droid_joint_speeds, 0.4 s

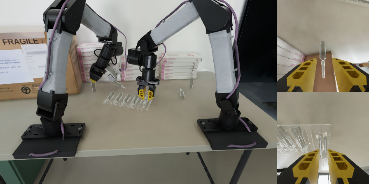R joints 53 109 72 -56 -10 71, 174 -29 44, -16 8 -98, -32 -95 -2, 17. L joints -28 114 83 -69 -26 69, 323 221 76, 7 47 -88, -99 17 1, 39. Camera -454 42 411, 88 -5 -47, -5 -100 0

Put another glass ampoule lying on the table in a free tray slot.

[-0.07, 0.04, 0.05, -0.04, 0.00, -0.05, 0.97, 0.05, 0.03, -0.17, 0.23, -0.01, 0.05, 0.58]
